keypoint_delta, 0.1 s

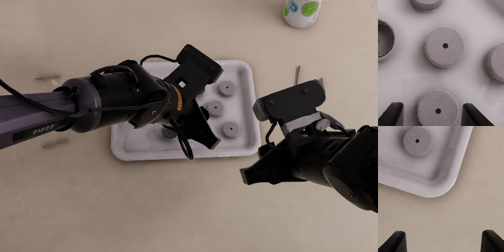R 149 590 234, -16 90 41, 93 0 36, 43. L 21 648 324, 33 89 32, 69 0 -72, 37. Camera 696, 2 91 42, 100 -3 0

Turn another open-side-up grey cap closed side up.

R500500500496500499504500502 L483469510508489523509491511
